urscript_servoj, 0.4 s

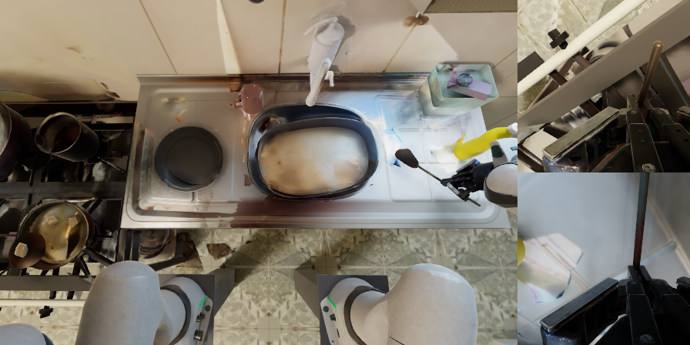R joints 72 -36 -126 -139 -35 151 -81, 342 -554 47, 12 19 -97, -82 58 1, 6. L joints 86 35 3 -113 -15 142 136, 31 823 34, 12 -9 -99, 58 82 -1, 7. Camera 153 9 841, 27 2 -96, 0 -100 -2
servoj([1.2504, -0.6317, -2.1947, -2.4202, -0.6158, 2.6303, -1.4084]) # right
rq_move(239) # right
servoj([1.5000, 0.6105, 0.0489, -1.9739, -0.2533, 2.4714, 2.3658]) # left
rq_move(236) # left

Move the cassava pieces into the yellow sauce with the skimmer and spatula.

servoj([1.2504, -0.6257, -2.1944, -2.4218, -0.6158, 2.6303, -1.4079]) # right
rq_move(255) # right
servoj([1.1885, 0.4020, 0.2522, -2.3383, -0.0702, 2.8954, 2.0927]) # left
rq_move(255) # left
